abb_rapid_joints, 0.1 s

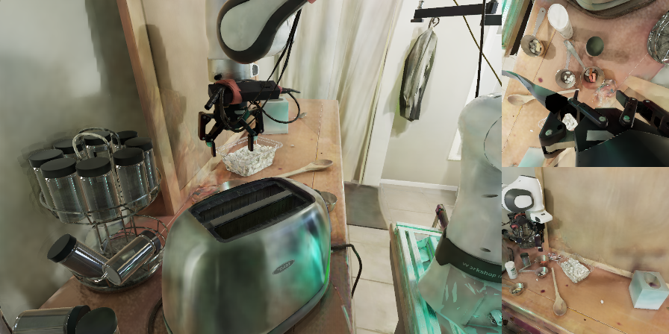R joints 9 -2 -18 -130 -2 128 46, 506 -86 132, 0 0 -100, 80 60 0, 88. Camera 262 518 405, 28 -86 -43, -95 -31 -2
MoveAbsJ [8.7,-2.1,-18.0,-129.9,-2.0,127.5,45.5], vmax, fine, tool0;
g_MoveTo 87.7;

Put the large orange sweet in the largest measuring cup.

MoveAbsJ [8.7,-2.9,-18.1,-130.6,-2.3,127.7,46.1], vmax, fine, tool0;
g_MoveTo 88.0;
